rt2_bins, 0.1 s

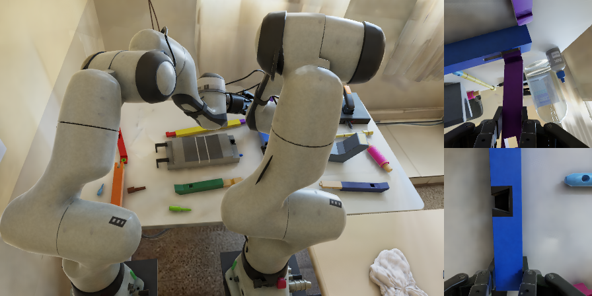R 408 -357 14, 0 0 -100, 8 -100 0, 31. L 605 -336 115, 18 -93 -33, 96 9 27, 26. Camera -317 -1 922, 66 -13 -74, -12 -99 7

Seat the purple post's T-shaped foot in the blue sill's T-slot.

0 128 128 128 128 128 128 255 128 128 132 128 128 128 255
